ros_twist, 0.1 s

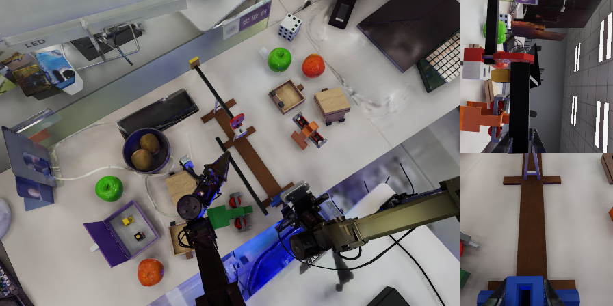R 248 -37 116, 78 -8 -62, -11 -99 0, 24. L 436 27 176, 37 -93 -4, 8 -1 100, 14. Camera 277 158 1062, 17 -16 -97, -63 -77 1

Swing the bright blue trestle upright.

right_twist: {linear: {x: 0.000, y: 0.000, z: 0.000}, angular: {x: 0.00, y: 0.00, z: 0.00}}
right_gripper: {position: 0.018}
left_twist: {linear: {x: 0.003, y: -0.079, z: -0.027}, angular: {x: -0.01, y: -0.03, z: 0.06}}
left_gripper: {position: 0.000}
